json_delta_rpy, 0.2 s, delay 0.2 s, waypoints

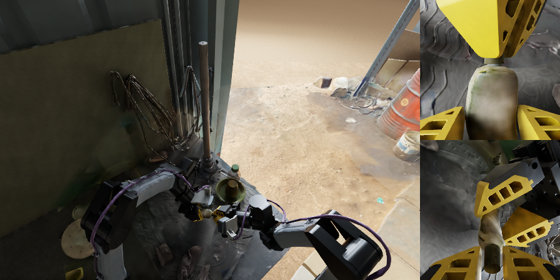R 249 4 94, 22 93 -30, 65 9 75, 13. L 267 56 78, -23 -59 -77, -97 23 11, 38. Camera -95 25 867, 69 2 -73, 4 -100 2

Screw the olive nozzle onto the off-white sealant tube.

{"right": {"position": {"x": 2.3, "y": 11.4, "z": -0.9}, "rotation": {"roll": 5.1, "pitch": 27.7, "yaw": -7.7}, "grip": 0.00}, "left": {"position": {"x": -3.7, "y": -4.1, "z": 3.3}, "rotation": {"roll": -1.2, "pitch": 0.6, "yaw": -0.8}, "grip": 0.00}}
